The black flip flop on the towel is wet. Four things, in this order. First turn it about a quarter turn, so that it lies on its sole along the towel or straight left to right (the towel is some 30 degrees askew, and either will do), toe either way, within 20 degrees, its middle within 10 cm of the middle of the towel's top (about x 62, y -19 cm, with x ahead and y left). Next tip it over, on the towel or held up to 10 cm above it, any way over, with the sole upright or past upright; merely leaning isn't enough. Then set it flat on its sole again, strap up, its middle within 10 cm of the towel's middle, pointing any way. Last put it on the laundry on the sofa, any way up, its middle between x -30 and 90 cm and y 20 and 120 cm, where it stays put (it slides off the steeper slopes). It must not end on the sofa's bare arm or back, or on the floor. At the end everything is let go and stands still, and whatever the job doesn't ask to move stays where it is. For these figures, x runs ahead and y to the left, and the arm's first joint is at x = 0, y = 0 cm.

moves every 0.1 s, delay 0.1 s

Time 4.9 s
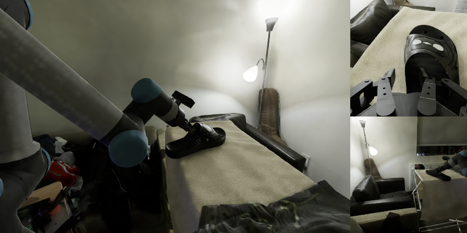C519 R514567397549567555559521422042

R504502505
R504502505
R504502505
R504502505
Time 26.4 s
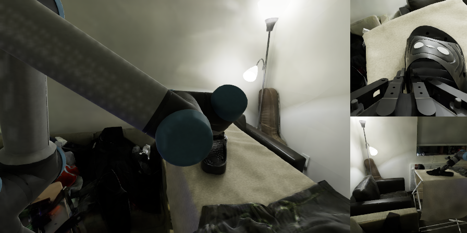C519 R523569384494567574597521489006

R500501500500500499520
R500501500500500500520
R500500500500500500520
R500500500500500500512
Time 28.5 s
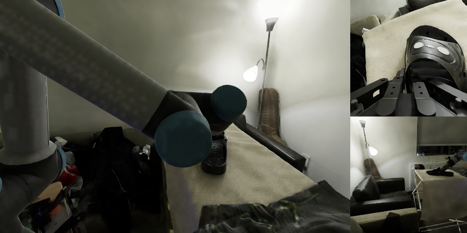C519 R523570384494567574597520489006

R491494503500500500494
R483489507500500501494
R467477514
R453467521500499501494
R442460526500498502494
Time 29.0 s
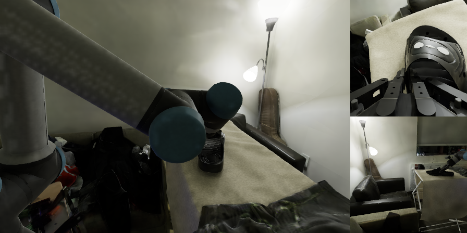C519 R520567385494567574597521489006

R435455529
R431453531500497502494
R430452532500498502494
R429452532501498502494
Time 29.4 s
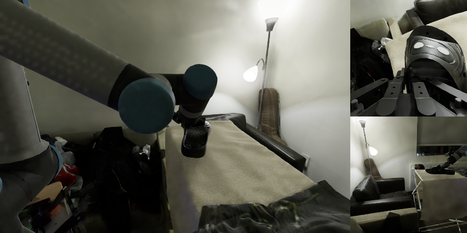C519 R505557392492567574597522491006

R445463524
R445463524501498501494
R444462525
R439459527500498501494
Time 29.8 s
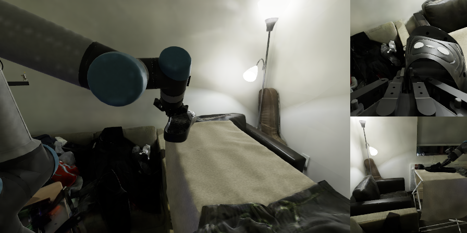C519 R491547398490566574597523492006

R434455529500498502494
R431453530500498502494
R430453531500498502494
R429452531500498502494
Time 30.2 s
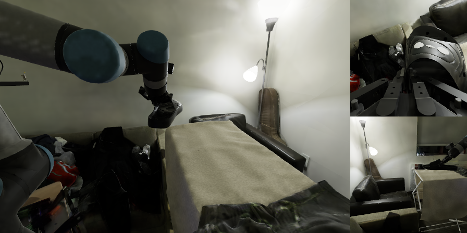C519 R474536406488566574597525494006

R429452531500497502494
R429451531500497502494
R446462523
R462473516
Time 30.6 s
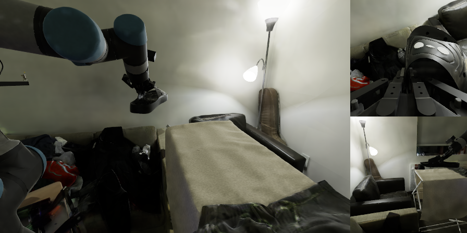C519 R460526412485566574596527496006

R478484509
R489491505
R494494502
R497496501
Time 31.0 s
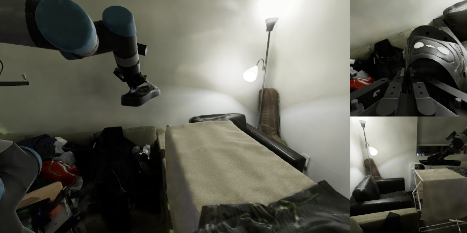C519 R453522415484566574596527497006

R499497501
hold
hold
hold
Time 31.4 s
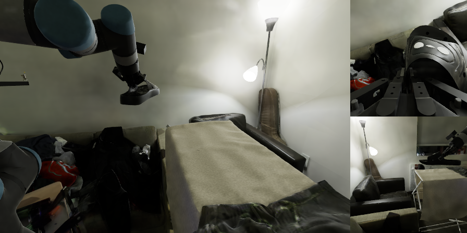C519 R452521415484566574596527497006

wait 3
R501502501
R503505505
R506510511
R509516519498499500494
R512524529497499500494
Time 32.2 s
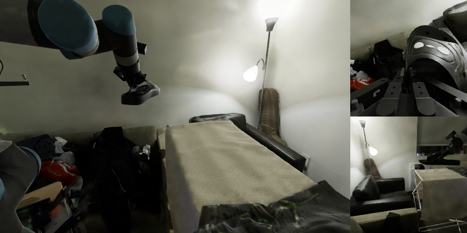C519 R453522417484566574596527497006

R514532539496498500494
R515540549495498500494
R514549560495498499494
R511559569495498499494
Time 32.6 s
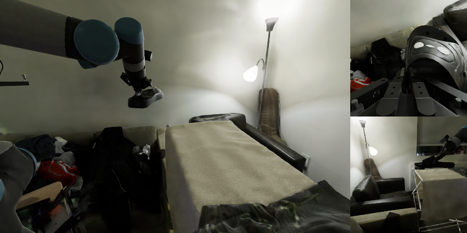C519 R457530426483568571596526497006

R505569578495498499494
R498579586495499498494
R488589592495499498494
R487571572496499499494
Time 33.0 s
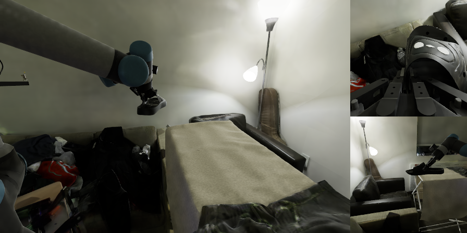C519 R458546445483572568597525498006

R478578574497499499494
R468586576498500499494
R455600582
R460582565
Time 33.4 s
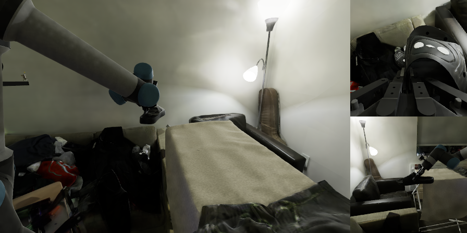C519 R454563461484573566597524498006

R449591565500500498494
R438598562
R448579548
R436589547501501499494
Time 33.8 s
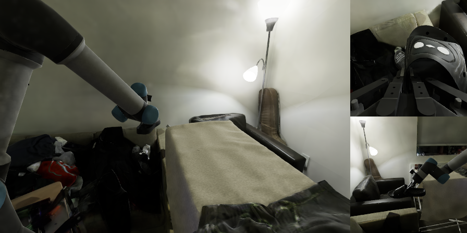C519 R442585477485574566597523497006

R425597543502501500494
R438578532
R426587529503501500494
R418593522503502501494
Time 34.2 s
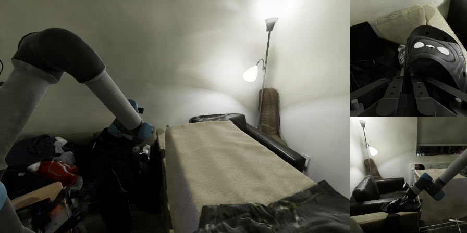C519 R425608489486573567597522497006

R433574515
R425581510503501501494
R420583503504501502494
R414587496504501502494
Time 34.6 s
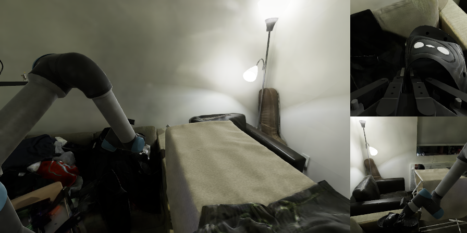C519 R410625492486571569597523496006

R412588490504501502494
R415583483504501503494
R423574480504501503494
R434563478504501503494
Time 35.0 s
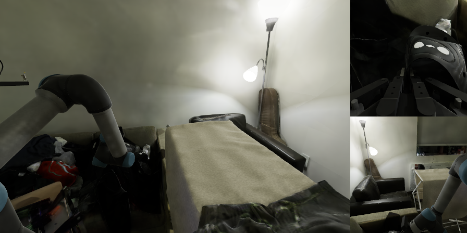C519 R389645491485568571597524497006

R448550480503501502494
R462536484502501502494
R476523488
R486514493
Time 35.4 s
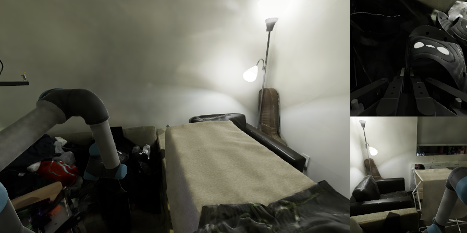C519 R375659486485566574596526496006

R493508496
R496504498
R498503498
R499502499
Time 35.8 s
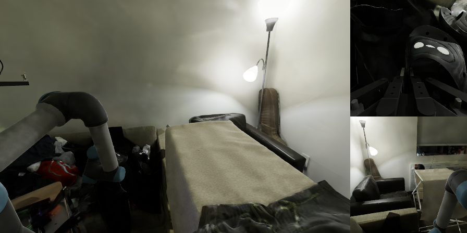C519 R374660485484566574596527496006

R499501499
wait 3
R500501500
R500502500
R500503500
R500504500
R500504500
R500504500
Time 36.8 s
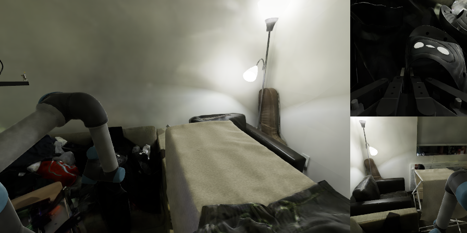C519 R373661485484566574596527496006

R500504500
R500504501
R500504501
R500503501
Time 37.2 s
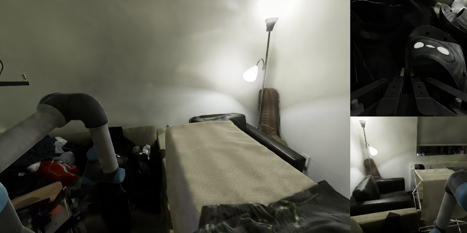C519 R373662485484566573596527496006

R500503501
R501503501
R501503501
R501503501
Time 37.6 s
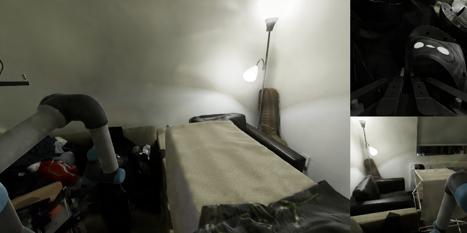C519 R373663485484566573596527496006

R501504501
R501504501
R501504501
R501504500
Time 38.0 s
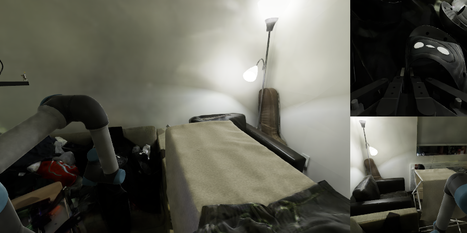C519 R373664485484566573596527496006

R501504500
R500504500
R500500500
R500500500
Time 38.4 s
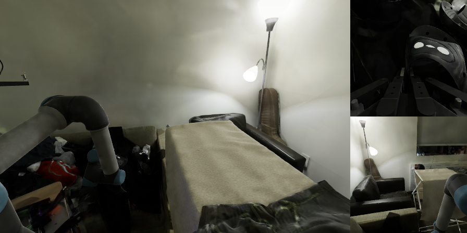C519 R373665485484566574596527496006

hold
hold
R500499500500500500532
R500499500500500500532
R500499500500500500532
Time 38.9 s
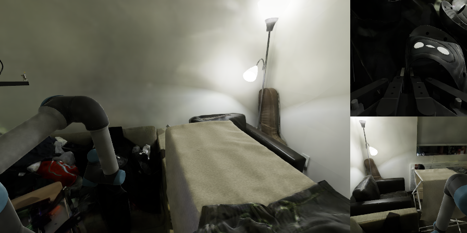C519 R373665485484566574596527496006

R500499500500500500532
R500499500500500500524
R500499500500500500509
R500494493
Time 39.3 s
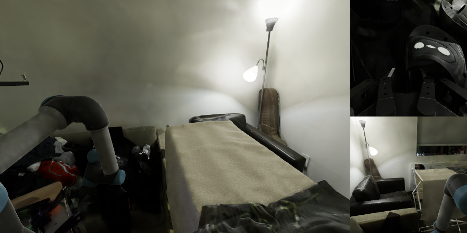C519 R373665484484566574596527496038

R499489486
R498479471
R498470459
R497463450
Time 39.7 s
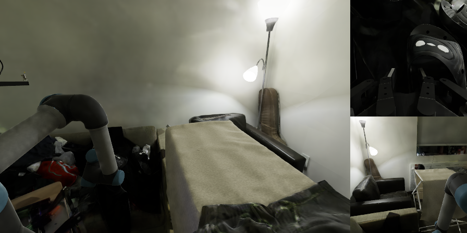C519 R373663481484566573596527496038

R498459444
R498467456
R499476470
R500486483
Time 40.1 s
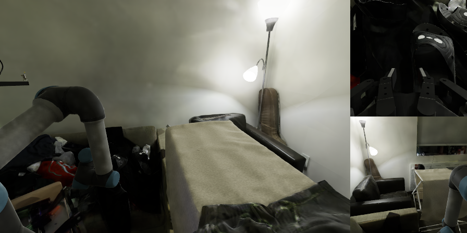C519 R372655469484566573596527496038

R501492492
R502496497
R502497499
R502498500
